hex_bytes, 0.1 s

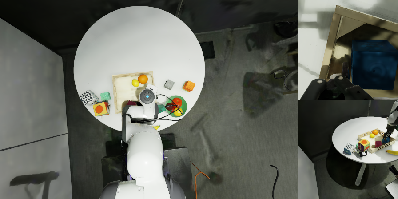R -7 962 80, 0 100 1, -93 0 -37, 70. Camera 1020, 1 100 10, 100 -1 0

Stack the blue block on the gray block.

80680081E800800800405
